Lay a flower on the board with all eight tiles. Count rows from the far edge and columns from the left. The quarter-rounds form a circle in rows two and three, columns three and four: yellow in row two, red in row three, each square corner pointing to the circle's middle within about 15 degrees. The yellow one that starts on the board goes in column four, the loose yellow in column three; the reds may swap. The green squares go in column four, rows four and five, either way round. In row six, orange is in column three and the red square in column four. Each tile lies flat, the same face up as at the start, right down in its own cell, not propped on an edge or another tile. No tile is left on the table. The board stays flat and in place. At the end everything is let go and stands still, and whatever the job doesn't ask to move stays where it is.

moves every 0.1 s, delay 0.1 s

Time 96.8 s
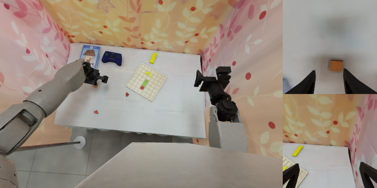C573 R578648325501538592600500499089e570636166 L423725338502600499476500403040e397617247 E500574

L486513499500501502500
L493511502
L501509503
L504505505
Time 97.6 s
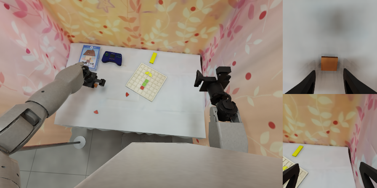C573 R578648325501538592600500499089e570636166 L417731336500600498474498403040e399618248 E500574

L501500503
L501500503
L501500503
L501500502
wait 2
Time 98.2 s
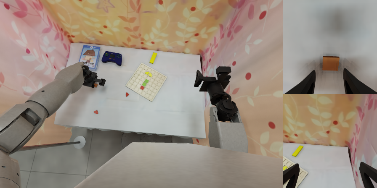C573 R578648325501538592600500499089e570636166 L417731337500600499474499403040e399618248 E500574

hold
L500504500500502500500
L500508500500504500500
L499507500500504500500
L500506500
L499506500500502500500
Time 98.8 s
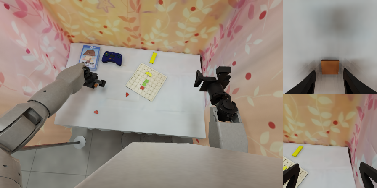C573 R578648325501538592600500499089e570636166 L418733337500600499470499405040e400618249 E500574

L499507498
L499507496
L500505497
L499503497
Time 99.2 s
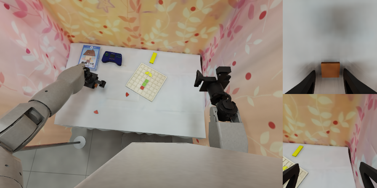C573 R578648325501538592600500499089e570636166 L417734337500600499468499405040e401618249 E500574

L499502498
L499502498
L499502499
L499502499
L499502499
L499502499
L499502499
L499502499
L500502499
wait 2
L499502499500500500480
L500502499500500500480
L500502499500500500489
